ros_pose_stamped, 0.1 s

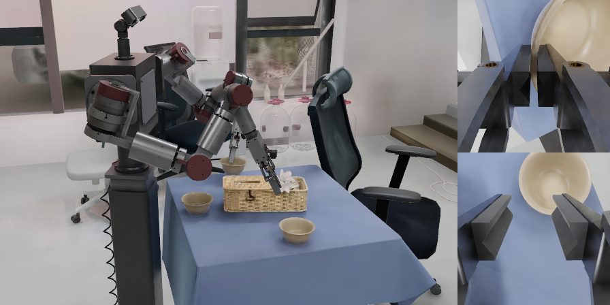R 514 -227 169, 44 0 -90, 0 -100 0, 33. L 307 288 67, -15 -45 -88, 25 -88 41, 4. Camera 517 -1773 857, -10 93 -34, 99 11 0
right_pose: {position: {x: 0.5140, y: -0.2273, z: 0.1693}, orientation: {x: 0.974, y: -0.001, z: 0.224, w: 0.001}}
right_gripper: {position: 0.0334}
left_pose: {position: {x: 0.3065, y: 0.2878, z: 0.0674}, orientation: {x: 0.964, y: 0.103, z: -0.104, w: 0.222}}
left_gripper: {position: 0.0045}

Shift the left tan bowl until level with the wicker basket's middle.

right_pose: {position: {x: 0.5142, y: -0.2273, z: 0.1694}, orientation: {x: 0.974, y: -0.001, z: 0.225, w: 0.001}}
right_gripper: {position: 0.0341}
left_pose: {position: {x: 0.3609, y: 0.2932, z: 0.0718}, orientation: {x: 0.970, y: 0.019, z: -0.119, w: 0.212}}
left_gripper: {position: 0.0000}
